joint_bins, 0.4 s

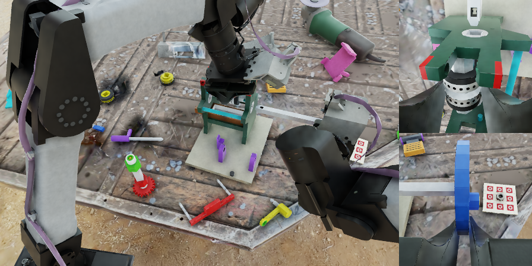R joints 55 80 25 18 65 33, 279 -155 92, 94 -24 -26, -24 -97 1, 11. L joints -35 119 108 -63 11 69, 374 37 125, 11 -32 -94, -95 23 -19, 43. Camera -82 1 558, 61 15 -78, 15 -99 -8

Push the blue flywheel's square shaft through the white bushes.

128 128 128 128 128 128 0 128 126 119 135 128 128 0
